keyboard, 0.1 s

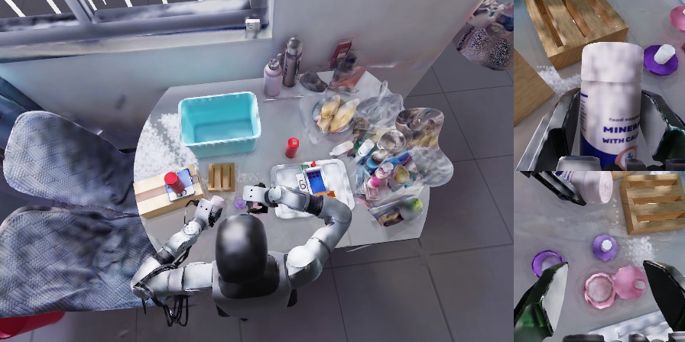R -27 945 270, -62 78 13, 10 -8 99, 66. L -166 1022 264, 38 59 71, 89 -2 -46, 46. Camera 1068, -1 93 37, 100 1 0

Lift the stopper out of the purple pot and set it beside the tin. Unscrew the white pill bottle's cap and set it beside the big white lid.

L> a1 r1 s3 i3 l2 x46
